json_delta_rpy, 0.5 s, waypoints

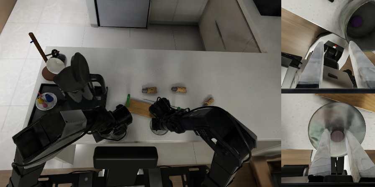R 273 -173 74, 31 2 -95, 2 -100 -1, 21. L 220 75 101, 16 6 -99, 49 -87 2, 35. Camera -5 -3 871, 48 -9 -87, -2 -100 9

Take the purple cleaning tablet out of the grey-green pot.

{"right": {"position": {"x": -1.0, "y": -2.0, "z": -14.9}, "rotation": {"roll": -0.3, "pitch": 0.4, "yaw": -0.1}, "grip": 0.10}, "left": {"position": {"x": 17.1, "y": -35.2, "z": -5.5}, "rotation": {"roll": 1.7, "pitch": -1.2, "yaw": -5.5}, "grip": 0.37}}
